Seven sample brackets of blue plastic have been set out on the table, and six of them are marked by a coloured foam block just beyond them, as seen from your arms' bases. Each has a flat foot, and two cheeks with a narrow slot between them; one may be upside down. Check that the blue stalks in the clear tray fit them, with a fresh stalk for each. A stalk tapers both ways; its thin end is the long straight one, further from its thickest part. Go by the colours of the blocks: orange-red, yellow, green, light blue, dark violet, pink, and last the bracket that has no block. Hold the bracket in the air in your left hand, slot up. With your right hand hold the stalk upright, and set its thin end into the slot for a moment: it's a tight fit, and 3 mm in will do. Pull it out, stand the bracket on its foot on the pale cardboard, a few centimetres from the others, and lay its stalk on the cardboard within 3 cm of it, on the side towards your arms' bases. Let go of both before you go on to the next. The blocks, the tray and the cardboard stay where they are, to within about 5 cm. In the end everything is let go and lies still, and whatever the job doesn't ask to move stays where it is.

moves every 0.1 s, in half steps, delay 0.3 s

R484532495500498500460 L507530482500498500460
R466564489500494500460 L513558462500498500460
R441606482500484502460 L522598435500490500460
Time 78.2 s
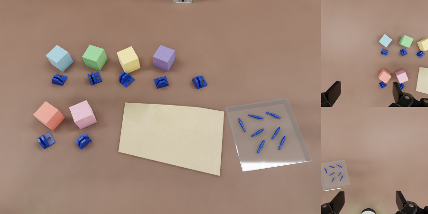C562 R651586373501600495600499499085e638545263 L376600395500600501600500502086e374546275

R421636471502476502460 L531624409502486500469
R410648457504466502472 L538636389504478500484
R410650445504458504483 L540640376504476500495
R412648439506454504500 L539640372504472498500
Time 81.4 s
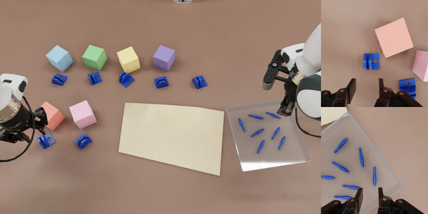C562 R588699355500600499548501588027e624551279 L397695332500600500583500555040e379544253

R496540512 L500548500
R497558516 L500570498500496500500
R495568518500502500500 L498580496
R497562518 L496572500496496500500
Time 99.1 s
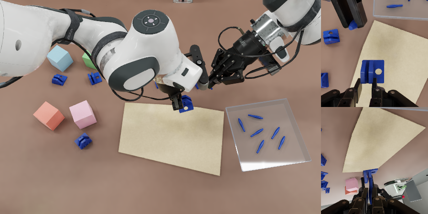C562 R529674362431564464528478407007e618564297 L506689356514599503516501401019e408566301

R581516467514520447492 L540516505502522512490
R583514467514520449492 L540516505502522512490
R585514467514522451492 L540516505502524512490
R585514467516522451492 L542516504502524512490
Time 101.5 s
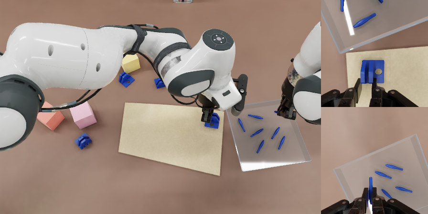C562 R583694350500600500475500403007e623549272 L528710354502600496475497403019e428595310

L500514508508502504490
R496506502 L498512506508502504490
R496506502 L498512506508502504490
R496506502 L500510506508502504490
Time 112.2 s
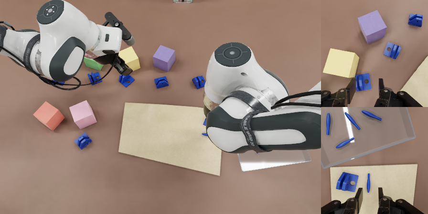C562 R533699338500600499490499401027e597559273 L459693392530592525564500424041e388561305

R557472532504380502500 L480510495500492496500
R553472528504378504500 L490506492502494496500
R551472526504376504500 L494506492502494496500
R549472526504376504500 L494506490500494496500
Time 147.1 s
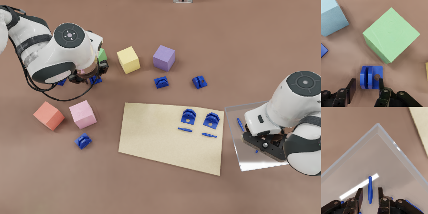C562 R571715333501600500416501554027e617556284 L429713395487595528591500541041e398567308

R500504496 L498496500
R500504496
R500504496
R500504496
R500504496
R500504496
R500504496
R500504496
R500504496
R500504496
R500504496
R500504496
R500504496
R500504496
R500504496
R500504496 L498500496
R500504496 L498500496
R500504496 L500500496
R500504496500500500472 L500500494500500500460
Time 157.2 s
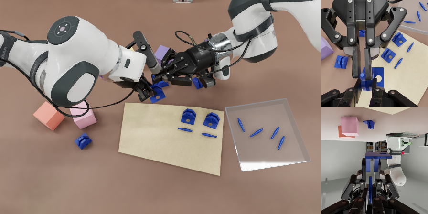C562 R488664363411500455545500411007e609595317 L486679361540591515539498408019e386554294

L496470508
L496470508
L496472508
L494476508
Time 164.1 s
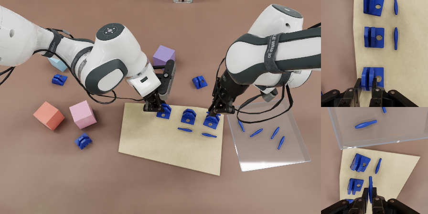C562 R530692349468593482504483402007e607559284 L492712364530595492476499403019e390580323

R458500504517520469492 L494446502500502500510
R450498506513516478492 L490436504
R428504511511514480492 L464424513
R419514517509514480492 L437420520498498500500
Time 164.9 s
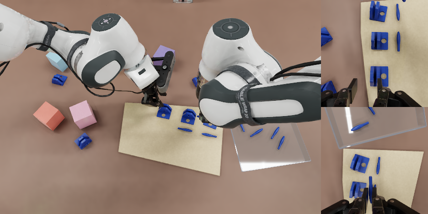C562 R520693346495600498488497401007e596562279 L490702369533594494476502403036e386576321

R409518521502506496492 L410460507494494498500
R427514521502506496492 L424466503494496498500
R421520517502506496492 L420464505496496498500
R412526515502506498492 L418462507496496500500
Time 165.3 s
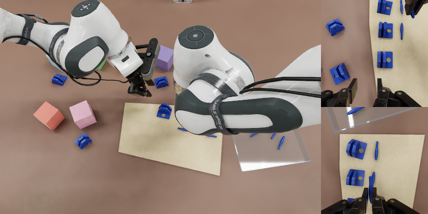C562 R509695346499600500486500401007e589568279 L480698374534594494479502402036e378573319

R401530516 L410458509494496500500
R420528515 L428464501
R439546518e446574508 L432464500496498500500
R457558522e452572510 L440468496
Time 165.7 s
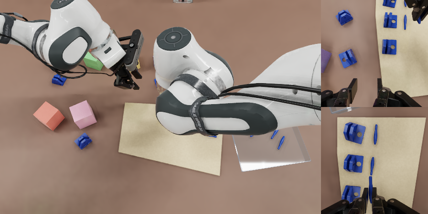C562 R498696347499600500486500401007e583575281 L469695380537593495482502402036e371571318

R467564523 L444470492
R471554519 L452472488
R473548515 L465476483
R476538513 L477480477
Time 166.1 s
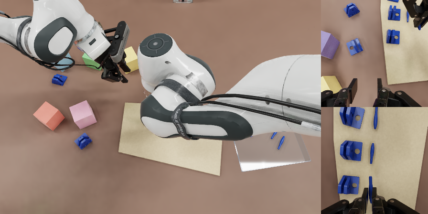C562 R493703349501600501485502401007e577582282 L461692384538592495483502401036e366570316

R478534511 L485482473
R480530509 L487482472
R480522509e482530497 L487482474
R482522509498504504492e482528495 L485482475
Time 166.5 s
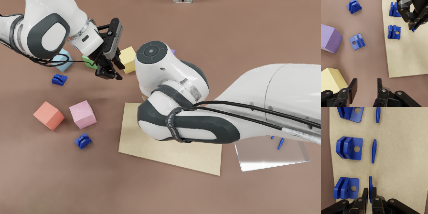C562 R492709350502600501485502401007e575587283 L459691385538592495483502401036e364569315

R482522509 L483484481
R482520505 L486488487
R484520503 L490494492
R486518505
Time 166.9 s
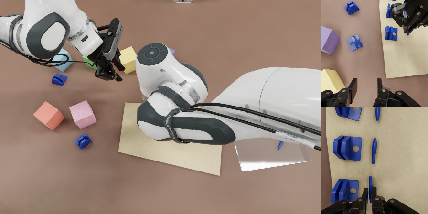C562 R492711350502600501484501401007e573589283 L458690383538592494483500402036e364568314

R486516507
R486516507 L506502504
R484514505 L506502506
R484512505 L506502506
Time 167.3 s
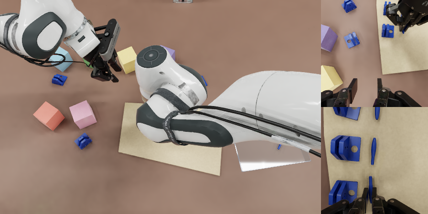C562 R492713350502600501484501401007e573590282 L456689381536593494483500402036e364565311

R484512505 L506502506
R484510505 L506502506
R484510505 L506502506
R486510505 L506502506
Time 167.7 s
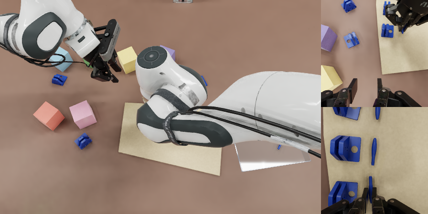C562 R492713350502600501484501401007e573590282 L456689381536593494482500402036e364565311

R490508504 L506502506
R494504502 L506502506
L506500506
L504500506
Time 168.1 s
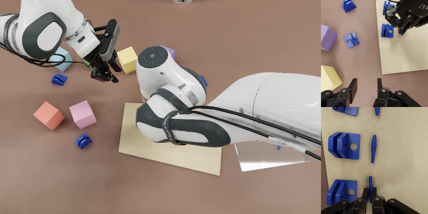C562 R491714350500600500483500401007e572591282 L456689381536593494482500402036e364566312

L504500504
hold
hold
hold
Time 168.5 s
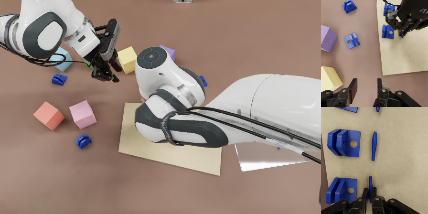C562 R490714351500600501484501401007e572592282 L457689382537593493483500402036e364566312

hold
R502500500500500500514
R502500500500500500512
R502500500500500500512
hold
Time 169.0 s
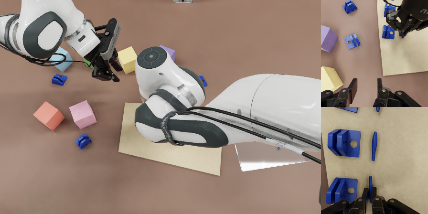C562 R490714351500600501483501401007e572592282 L457689382537593493483500402036e364567313

hold
hold
hold
hold
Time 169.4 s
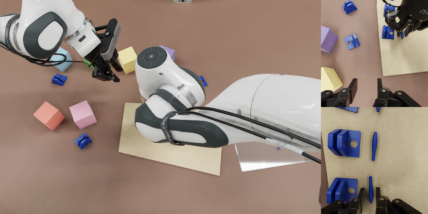C562 R490714351500600501483501401019e572592282 L457689382537593493482500402036e363567312

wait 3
R502492500 L462500509
R502486500 L429500517
R500472498 L381500528498502496500
R500460494 L343498532496506494500
R498438488 L325498526494508490500
R497422482 L327496520491510486500
R501404476 L338496516491512482500
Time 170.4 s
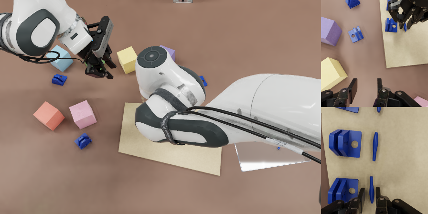C562 R490714351500600501483501401019e572591282 L445689387537593494482501402036e358567311

R507394472 L350496515491514480500
R537416473498494496508 L361496523491512478500
R565444476498486496508e535426469 L367498529491512476500
R593470481500462494508e545424476 L387510528493508478500
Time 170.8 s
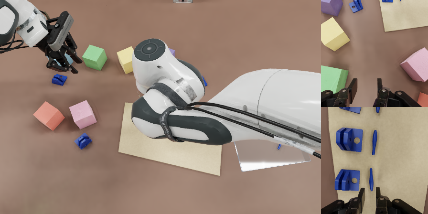C562 R487704350498600501484501401019e574587281 L415690392539592491476500403036e345568307

R607484480500440496500 L401524526493506482500
R609486478500414498500 L433532518495504486500
R613484478500396498500 L456532512496504490500
R611478478500382498500 L480520505496504492500
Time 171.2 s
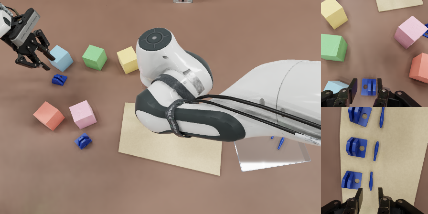C562 R495699350499600501500501400027e578579279 L393691397544589488473500404036e335573305

R603476476498376500500 L494510500496504494500
R595474475498374500500 L500502498498504496500
R591474475500374500500 L500500496
R585474477500374502500 L500500494
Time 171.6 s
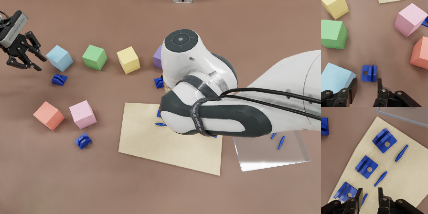C562 R510699349500600500554500416027e585572279 L387695399548587487473500404036e331577307

R583476477502372502500 L500500494
R581476479502372502500 L500500496
R581474481502372500500
R579474481502372500500
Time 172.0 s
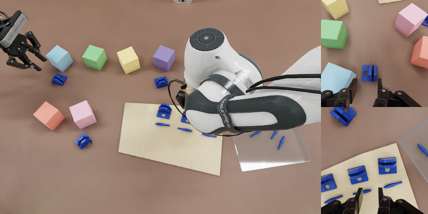C562 R523699348499600499594500467027e593565281 L387695399548587486472500404036e330578307

R577474483502372500500
R577474483504372502500
R580476485504374502500
R583476483504374502500
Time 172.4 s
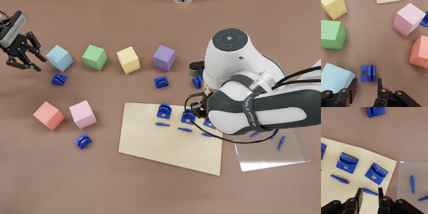C562 R534699347500600498594501533027e601561281 L387695399548587485471500404036e330578307

R585474483504372500500
R588474485504372500500
R590474485506372500500
R594480487506376500500
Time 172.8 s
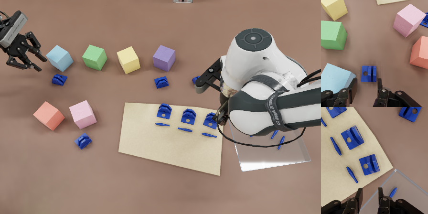C562 R546699346499600497554503584027e608557281 L387695399549586485471500404036e329579307

R597486484506378500500
R594496485506394500500
R586502485506408500500
R570504487506436500500
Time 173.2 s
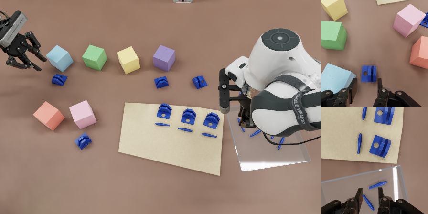C562 R559699346500600497492503600027e614554280 L387695399549586485471500404036e329579307

R556504488506458498500
R534494491504476498500
R518486491504488498500
R506480494504492500500
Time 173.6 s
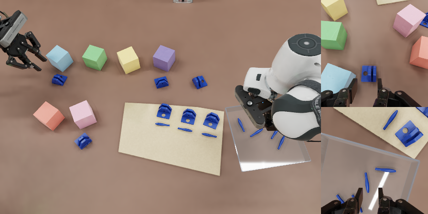C562 R571703345500600498456502590027e618553280 L387695399549586485471500404036e329579307

R502478496506494500500
R504478496506496500500
R504480496504496498500
R506480496
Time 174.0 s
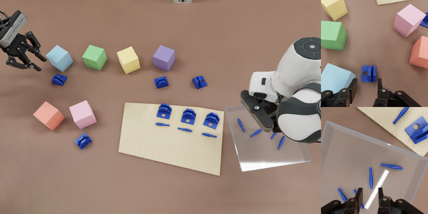C562 R572704345500600498452502588027e619553280 L387695399549586485471500404036e329579307

R506484496
R504490496
R504498496
hold
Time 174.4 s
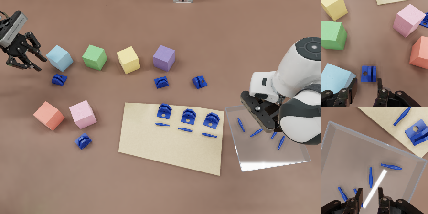C562 R573701345500600500450500587027e620552278 L387695399549586485471500404036e329579307

R498504500
R498504502
R496504502
R496504504
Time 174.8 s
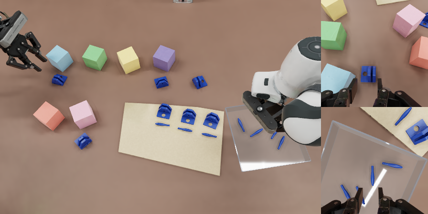C562 R573701344501600500450501587027e620551277 L387695398549586485471500404036e329579307

R496504504
R496504504
R496504504
R496504504
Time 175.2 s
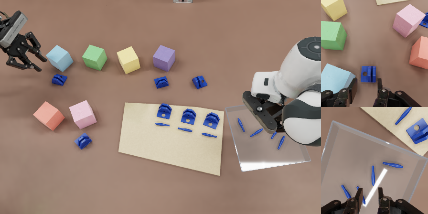C562 R573700344501600500451501587027e620551277 L387695399549586485471500404036e329579307

R496504504
R496504504
R496504502
R496504502
R496506500
R498506500
R498504500
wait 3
R490524498 L510522496
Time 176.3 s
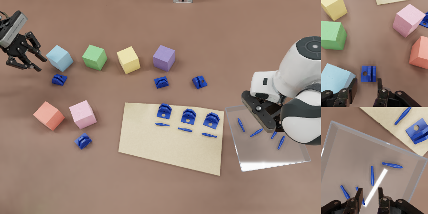C562 R573701344501600499451501587027e620551278 L387695399548586485471500404036e329579307

R482550495502498502500 L520540491
R480548495 L520540491
R484554497 L526548493500502500500
R490550502 L528550497
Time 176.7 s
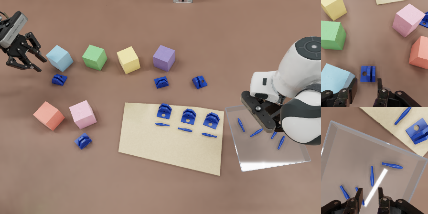C562 R573702344501600499450501587027e619552279 L387697398548587485471500404036e330579307

R494540506 L528550501
R498530508 L526550505
R500522508 L522546507
R500514508 L518542507
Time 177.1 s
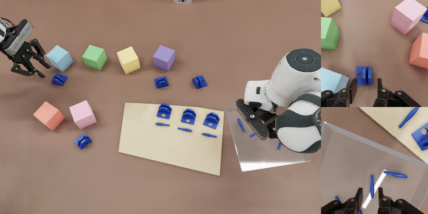C562 R570710343501600499450501586027e617555284 L389703395546588485469500405036e330580309

R500508508 L516532509
R502508506 L516528509
R502508506 L516526507
R504508506 L516524507
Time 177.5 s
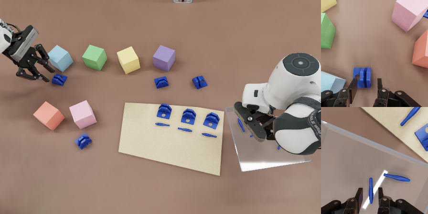C562 R570713343500600499450502586027e616557287 L390708395546588485469500405036e330582310

R504508504 L516526505
R504508504 L518526503
R504508504 L518522503
R504508504 L516518505
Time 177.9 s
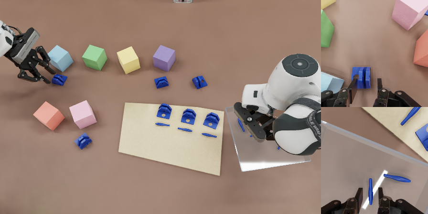C562 R570714343500600499450501586027e615558287 L390709394546587485469500405036e330583311

R502508504 L516516507
R502506504 L514514507
R502504504 L514514507
R502504504 L514514507
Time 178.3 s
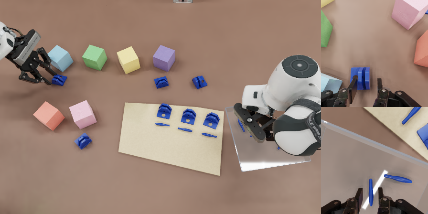C562 R570715343500600499450501586027e615558288 L391710394546587485469500405036e330583311

R502504504 L514512507
R504504502 L510510508
R504504502 L504504508
R504504500 L500500510
R504504498 L496496510
